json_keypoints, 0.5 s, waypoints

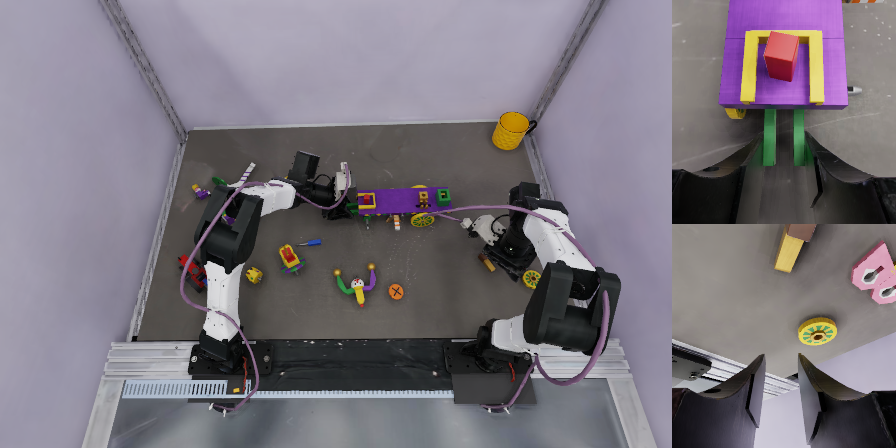R 189 -393 74, -2 -8 -100, 73 -68 5, 28. L 403 9 32, 5 -87 -48, -100 -5 -1, 31. Camera -162 12 954, 49 4 -87, 0 -100 -4
{"right": {"points": [191.0, -383.4, 193.1, 171.4, -377.0, 72.4, 206.8, -409.8, 74.6]}, "left": {"points": [397.5, 114.0, 90.3, 378.2, 7.7, 32.2, 428.7, 10.4, 32.4]}}

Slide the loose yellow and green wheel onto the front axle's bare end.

{"right": {"points": [226.3, -419.5, 167.9, 188.6, -428.6, 51.8, 225.4, -460.8, 52.7]}, "left": {"points": [397.3, 114.0, 90.2, 393.4, 8.6, 32.1, 413.3, 9.7, 32.3]}}
